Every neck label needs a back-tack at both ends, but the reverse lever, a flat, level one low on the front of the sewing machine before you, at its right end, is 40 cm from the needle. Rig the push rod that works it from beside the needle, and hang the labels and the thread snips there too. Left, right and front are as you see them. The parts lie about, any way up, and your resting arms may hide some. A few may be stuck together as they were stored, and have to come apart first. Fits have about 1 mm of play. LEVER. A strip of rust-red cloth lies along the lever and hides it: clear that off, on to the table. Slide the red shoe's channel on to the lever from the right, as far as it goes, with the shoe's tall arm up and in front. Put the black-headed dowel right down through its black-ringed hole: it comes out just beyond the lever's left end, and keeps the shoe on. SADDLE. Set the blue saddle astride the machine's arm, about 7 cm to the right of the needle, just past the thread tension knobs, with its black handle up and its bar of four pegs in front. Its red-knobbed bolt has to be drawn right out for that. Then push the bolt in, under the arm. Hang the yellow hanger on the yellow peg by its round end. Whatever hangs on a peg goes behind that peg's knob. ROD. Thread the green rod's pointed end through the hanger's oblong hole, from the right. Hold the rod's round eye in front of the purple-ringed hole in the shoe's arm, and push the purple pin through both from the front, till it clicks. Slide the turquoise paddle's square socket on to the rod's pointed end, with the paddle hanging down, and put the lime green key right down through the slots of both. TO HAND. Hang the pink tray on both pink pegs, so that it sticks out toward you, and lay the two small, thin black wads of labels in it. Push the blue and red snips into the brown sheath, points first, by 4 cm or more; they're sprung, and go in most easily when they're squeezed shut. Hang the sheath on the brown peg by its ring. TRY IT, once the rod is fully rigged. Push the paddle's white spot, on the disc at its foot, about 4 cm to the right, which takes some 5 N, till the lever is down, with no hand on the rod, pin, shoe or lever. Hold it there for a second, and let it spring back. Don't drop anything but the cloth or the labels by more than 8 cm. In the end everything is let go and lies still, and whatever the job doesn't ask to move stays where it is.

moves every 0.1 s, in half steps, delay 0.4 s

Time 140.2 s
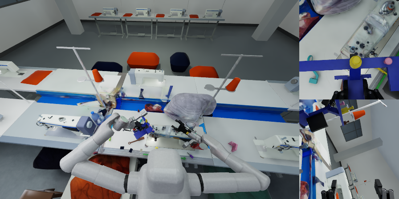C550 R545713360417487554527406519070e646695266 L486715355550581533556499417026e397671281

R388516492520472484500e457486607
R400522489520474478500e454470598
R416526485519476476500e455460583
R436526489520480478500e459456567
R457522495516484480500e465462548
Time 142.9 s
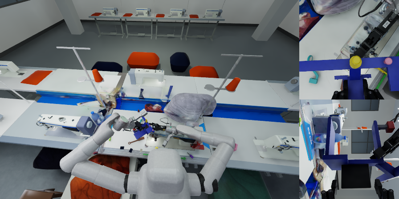C550 R497726359402503519497400500070e625692311 L486715355550581533556499417026e397671281

R494498503
R494498503
R494500503
R492500503
R492500503
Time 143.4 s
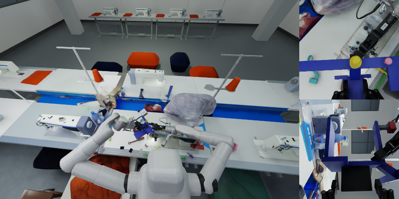C550 R495726360402503519497400500070e624692312 L486715355550581533556499417026e397671281

R494500503
R494500503
R492498503
R492498503
R494498503
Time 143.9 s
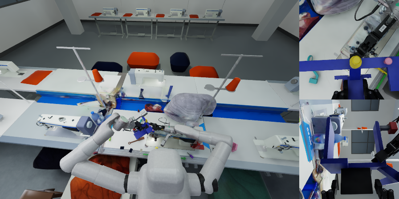C550 R494726360402503519497400500070e623692313 L486715355550581533556499417026e397671281

R496500502
R498500502502500500473
R498500502502500500473
R500498502500500500482
R500500500500500500488
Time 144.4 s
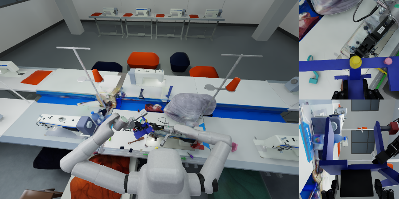C550 R492726360402503519497400500070e622692314 L486715355550581533556499417026e397671281

R500500500500500500487
R500500500500500500487
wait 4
L500500500500500500514
L500500500500500500514
R500494500 L498502498500500502511
R498490502 L498504498
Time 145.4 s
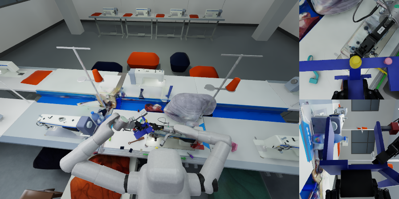C550 R492726360402503519497400499056e622693314 L486715355549581533556499417026e397671281

R498490502 L498504498
R500492500 L498504498
R498494500
hold
hold
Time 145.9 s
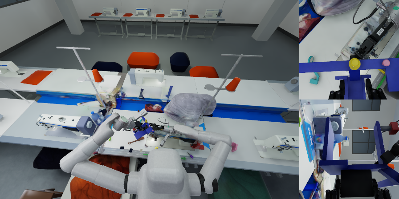C550 R492727361402504519496400499056e622693314 L486714355550580533556500417038e397671281

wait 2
L496490496
L489480493
L489472493
L489468495
L489468493
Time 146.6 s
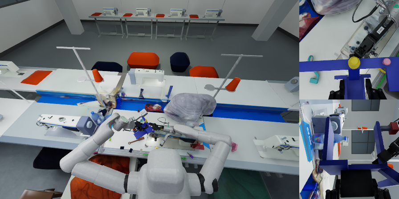C550 R492726361402503519497400499056e621693314 L486715354549581533556500417038e397671280

L489474495
L488474499502500498482
L486474502500500498482
L484472502500500500489
L484472502
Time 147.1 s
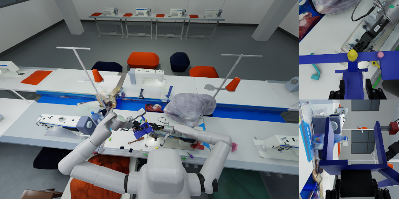C550 R492726361402503519497400499056e621693314 L482709352549581533556500417038e396671278

L484472502
L484474502
L486478502
L486478502502498498487
L484476502500500498487
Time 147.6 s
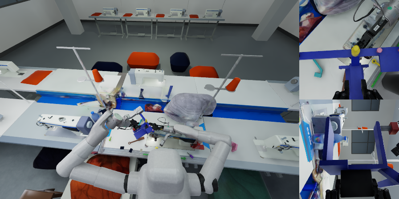C550 R492726361402503519497400499056e621693314 L478702352549581532555500417022e396669276

L482476502500500500492
L482474504
L482474502
L482474504
L484478504
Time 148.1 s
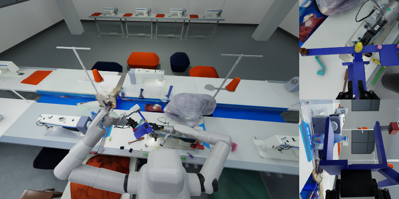C550 R492726361402503519497400499056e621693314 L475697352549581533556500417009e396667273

R522476500509496489490 L468456505
R542454499518490476490 L450430505
R543452505518492480490 L466448506
R529462507513496489490 L494480505
R522476502509494489490
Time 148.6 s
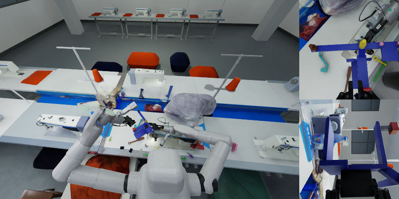C550 R493725360402505518495400498056e622692313 L469691353549581532556500417009e397665271

R522478502511494489490
R521480506511496489490
R521480508509496489490
R523478506511494489490
R523476508513496489490
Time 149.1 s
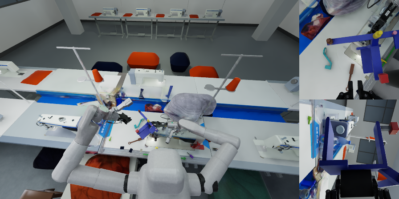C550 R501716359402518510481403485056e627682308 L464684353549581533556500417009e397663271

R523478508513496489490
R517486508507498493490
R517486508507496491490
R521484506511494487490
R523476510515492488490
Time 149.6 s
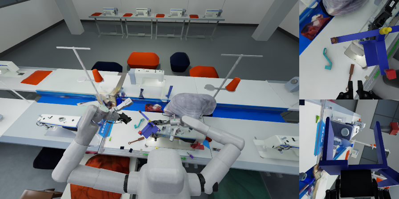C550 R505712359404527506472407475056e628678306 L464684353549581533556500417009e398663271

R519480508513494491490
R519482510513494491490
R521482506515492486490
R521478510517492486490
R523478508521490486490
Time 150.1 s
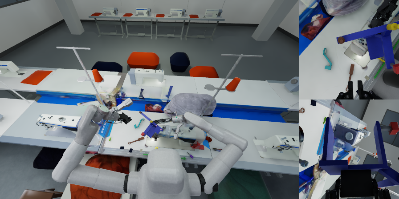C550 R509708359406534503467412466056e628674304 L464684353549581533556500417009e398663271

R523480510521488486490
R517484508515492490490
R515484510517490490490
R521486508523484485490
R519484512527484485490
